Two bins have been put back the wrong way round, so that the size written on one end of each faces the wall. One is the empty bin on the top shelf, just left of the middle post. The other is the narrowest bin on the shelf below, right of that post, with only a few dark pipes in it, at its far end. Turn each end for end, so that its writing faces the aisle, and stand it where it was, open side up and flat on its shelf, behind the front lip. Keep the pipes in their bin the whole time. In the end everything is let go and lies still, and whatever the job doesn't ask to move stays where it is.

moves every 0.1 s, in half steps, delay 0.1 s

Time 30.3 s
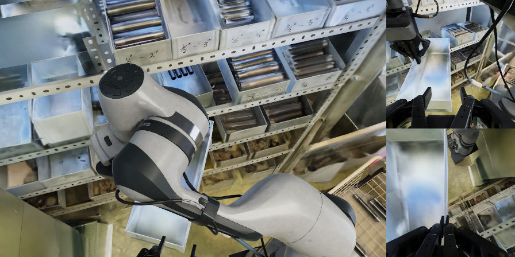C562 R473685322500600500403500523004e564671275 L494667274519558579597504475060e427718163

R503500493
R503502493
R505502493
R505502493
R505502495
R505502493
R505502493
R505502495
R505502495
R505500493
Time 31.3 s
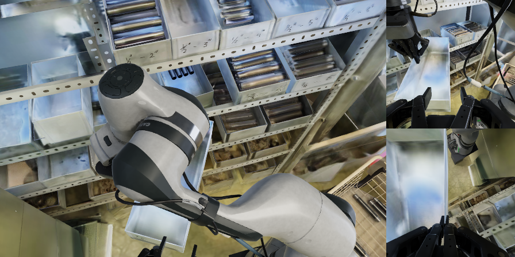C562 R473685322500600500403500523004e564671275 L494668274519559579597503474060e428718163

R505500495
R505500493 L502506502
R505502495 L505512503498498502500
R505502495 L513530516499496504500
R505502493 L519544527497496507500
R505502493 L519550544499496504500
R505502493 L517550556
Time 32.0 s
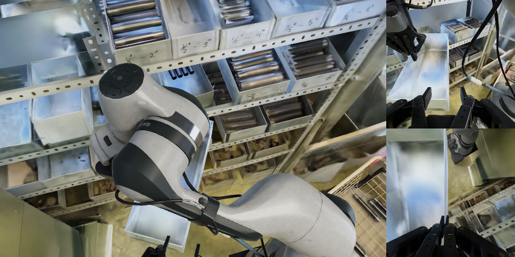C562 R473685322500600500403500523004e563671275 L496674276517561577597505475060e428718163

R505502493 L513542559
R505502493 L511538557
R505502495 L508534547
R504500497 L507530541506500501500
